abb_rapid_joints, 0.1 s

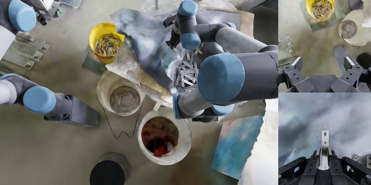R joints -175 -90 135 -130 -89 -29, 348 -231 75, -7 1 -100, 55 -83 -5, 14. L joints -204 -117 115 -90 -89 17, 337 400 330, 5 0 -100, -66 -75 -3, 85. Camera -157 -30 1033, 24 -1 -97, 1 -100 1
T_ROB_R: MoveAbsJ [-175.2,-90.1,134.6,-130.2,-88.9,-28.6], vmax, fine, tool0;
T_ROB_R: g_MoveTo 13.5;
T_ROB_L: MoveAbsJ [-204.4,-117.4,114.9,-90.1,-88.9,16.7], vmax, fine, tool0;
T_ROB_L: g_MoveTo 85.0;

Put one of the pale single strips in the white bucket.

T_ROB_R: MoveAbsJ [-175.3,-91.7,133.5,-127.8,-88.9,-28.7], vmax, fine, tool0;
T_ROB_R: g_MoveTo 0.2;
